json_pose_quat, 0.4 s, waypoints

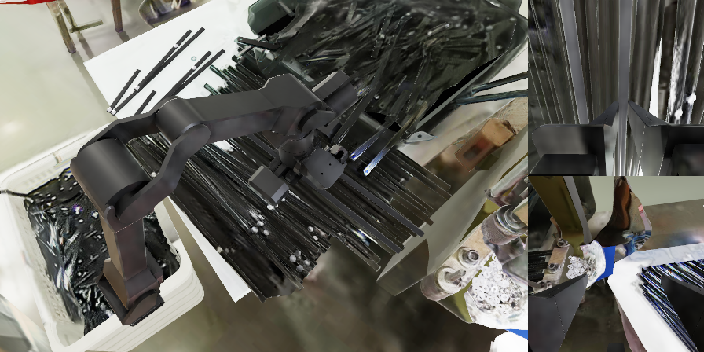R 353 -230 266, 75 2 -66, 2 -100 0, 86. L 358 244 42, 14 2 -99, -97 -18 -14, 8. Camera 96 6 725, 27 35 -90, 79 -61 0
{"right": {"position": [0.353, -0.230, 0.266], "rotation": [0.005, -0.912, -0.009, -0.411], "gripper": 0.086}, "left": {"position": [0.358, 0.244, 0.042], "rotation": [0.052, -0.766, 0.639, -0.048], "gripper": 0.008}}

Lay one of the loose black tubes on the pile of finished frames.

{"right": {"position": [0.353, -0.229, 0.266]}, "left": {"position": [0.335, 0.241, 0.085], "rotation": [0.052, -0.765, 0.640, -0.048], "gripper": 0.000}}
